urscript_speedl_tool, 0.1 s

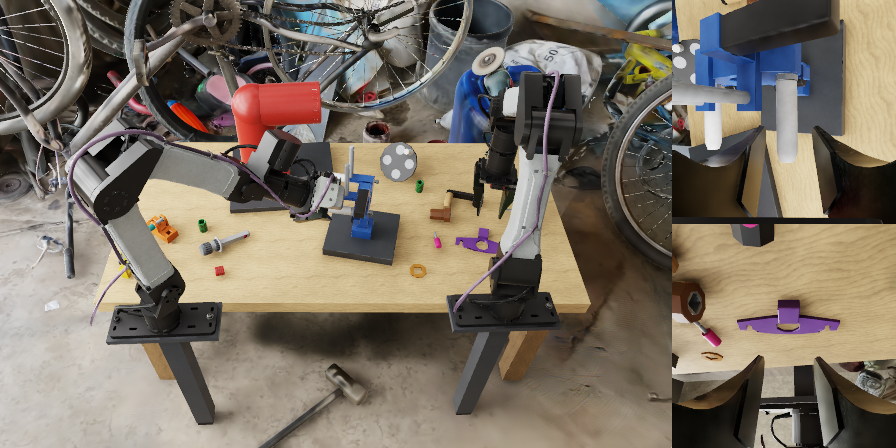R 353 929 856, -4 98 -17, 97 -1 -23, 43. L -10 852 792, 81 56 17, -16 50 -85, 41. Camera 1402, 0 75 66, 100 0 0

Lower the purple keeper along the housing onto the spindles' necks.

speedl(in_tool([0.039, -0.005, 0.040, 0.03, 0.19, 0.00]), a=5) # right
rq_move(127) # right
speedl(in_tool([0.000, 0.000, 0.000, 0.02, 0.01, 0.01]), a=5) # left
rq_move(134) # left
